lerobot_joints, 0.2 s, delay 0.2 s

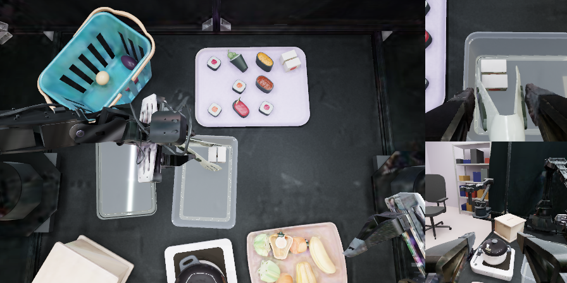R joints 21 -56 70 1 -14 0, -108 -197 300, -37 93 0, 93 37 3, 55. L joints 19 -7 38 -47 19 59, 90 52 163, -1 -73 -69, -100 -1 2, 35. Camera -4 -1 707, 18 1 -98, 1 -100 -1
{"right_j1.pos": 21.4, "right_j2.pos": -55.9, "right_j3.pos": 69.8, "right_j4.pos": 0.9, "right_j5.pos": -14.1, "right_j6.pos": -0.3, "right_grip.pos": 100, "left_j1.pos": 18.6, "left_j2.pos": -7.3, "left_j3.pos": 37.8, "left_j4.pos": -46.8, "left_j5.pos": 19.4, "left_j6.pos": 58.8, "left_grip.pos": 63}

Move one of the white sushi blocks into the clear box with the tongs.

{"right_j1.pos": 21.4, "right_j2.pos": -55.9, "right_j3.pos": 69.8, "right_j4.pos": 0.9, "right_j5.pos": -14.1, "right_j6.pos": -0.3, "right_grip.pos": 100, "left_j1.pos": 19.0, "left_j2.pos": -11.9, "left_j3.pos": 29.4, "left_j4.pos": -30.3, "left_j5.pos": 29.8, "left_j6.pos": 40.7, "left_grip.pos": 62}
